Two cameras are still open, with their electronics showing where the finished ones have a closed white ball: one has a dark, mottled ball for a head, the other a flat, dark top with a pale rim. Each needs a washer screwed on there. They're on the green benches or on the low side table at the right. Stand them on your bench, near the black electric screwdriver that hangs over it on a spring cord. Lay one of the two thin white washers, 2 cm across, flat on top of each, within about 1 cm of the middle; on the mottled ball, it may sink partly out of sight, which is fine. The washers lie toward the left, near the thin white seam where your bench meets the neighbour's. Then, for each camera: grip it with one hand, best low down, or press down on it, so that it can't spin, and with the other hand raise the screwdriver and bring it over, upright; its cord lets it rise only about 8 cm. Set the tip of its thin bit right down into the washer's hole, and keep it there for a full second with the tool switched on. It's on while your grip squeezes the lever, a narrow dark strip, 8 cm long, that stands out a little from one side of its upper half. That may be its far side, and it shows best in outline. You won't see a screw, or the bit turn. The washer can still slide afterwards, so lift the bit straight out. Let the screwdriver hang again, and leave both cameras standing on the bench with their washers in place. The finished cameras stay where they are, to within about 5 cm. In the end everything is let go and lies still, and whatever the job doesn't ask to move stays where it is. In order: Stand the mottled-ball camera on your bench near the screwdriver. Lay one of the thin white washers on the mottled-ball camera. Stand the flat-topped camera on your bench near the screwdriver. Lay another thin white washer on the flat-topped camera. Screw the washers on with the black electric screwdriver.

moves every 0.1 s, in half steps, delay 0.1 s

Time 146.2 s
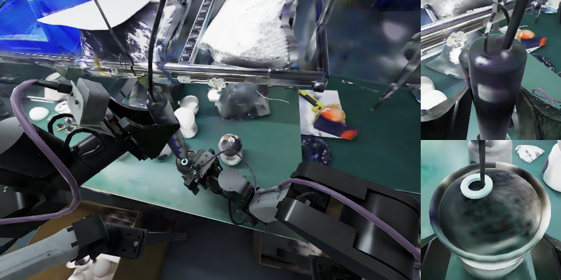C559 R465631303419510558558500582081 L470564304574500567567500426046

L502502497
L502500497
L502500497
L502500497
L502500497
L502500497
L502498497
hold
L504498498
L503498500
L504496501500500497490
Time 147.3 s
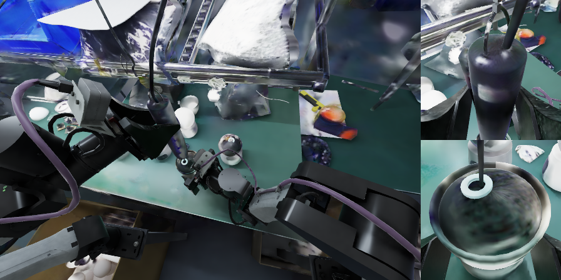C559 R465631303419510558558500582081 L470564304575501566566501425046

L504496501
L504496501
L506496499
L506496499
L504498501
L503498500
